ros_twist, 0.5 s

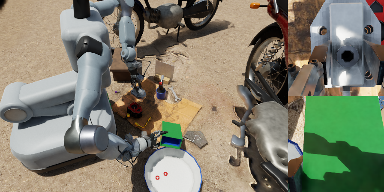R 299 -389 191, 94 12 -31, 27 29 92, 74. L 278 53 201, 13 -26 -96, -89 -46 0, 36. Camera -20 -871 1109, 24 66 -71, 94 -35 0

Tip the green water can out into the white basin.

right_twist: {linear: {x: 0.055, y: 0.123, z: 0.000}, angular: {x: -0.58, y: -0.07, z: 0.44}}
right_gripper: {position: 0.032}
left_twist: {linear: {x: 0.000, y: 0.000, z: 0.000}, angular: {x: 0.00, y: 0.00, z: 0.00}}
left_gripper: {position: 0.000}
